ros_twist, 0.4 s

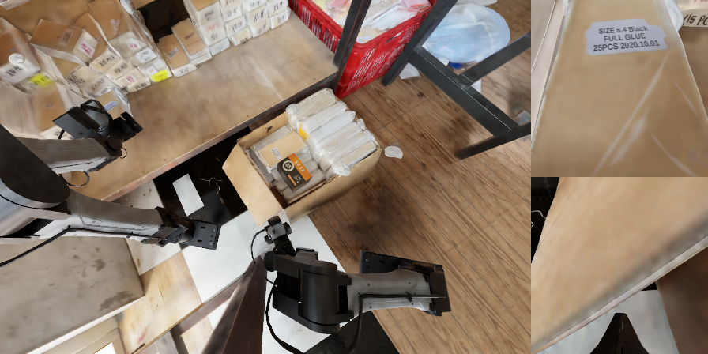R 96 72 75, 76 54 -35, 58 -81 1, 0. L 304 632 288, 60 59 -54, 69 -72 -1, 94. Camera 68 25 777, 25 13 -96, 17 -98 -9

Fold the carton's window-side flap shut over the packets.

right_twist: {linear: {x: 0.000, y: 0.000, z: 0.000}, angular: {x: 0.00, y: 0.00, z: 0.00}}
right_gripper: {position: 0.000}
left_twist: {linear: {x: 0.001, y: 0.000, z: -0.033}, angular: {x: 0.00, y: 0.01, z: 0.01}}
left_gripper: {position: 0.053}
